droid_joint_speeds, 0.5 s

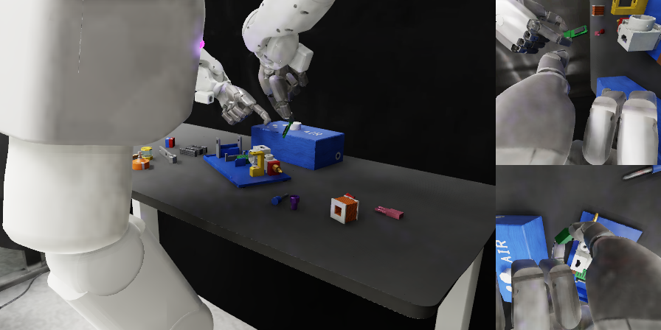R joints 113 -43 -44 119 -114 27 -27, 394 -143 157, 24 -42 -88, -80 -60 7, 17, tips -39 -87 193, -37 -111 193, -19 -80 97, 0 -82 92, 20 -87 81. L joints 84 -28 -27 55 -27 32 15, 460 27 138, -55 -80 -24, 65 -22 -73, 69, tips -52 62 200, -51 143 200, -17 78 100, 1 80 93, 21 82 84. Camera -416 -699 347, 73 62 -30, 65 -76 0

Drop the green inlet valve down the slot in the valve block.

[-0.28, 0.70, -0.12, -0.27, -0.78, 0.21, -0.13, 1.00, 0.000, 0.000, 0.000, 0.000, 0.000, 0.000, 0.000, 0.000, 0.000, 0.000, 0.000, 0.000, 0.000, 0.000, 0.000, 0.00, 0.00, 0.00, 0.00, 0.00, 0.00, 0.00, 0.26, 0.000, 0.000, 0.000, 0.000, 0.000, 0.000, 0.000, 0.000, 0.000, 0.000, 0.000, 0.000, 0.000, 0.000, 0.000]
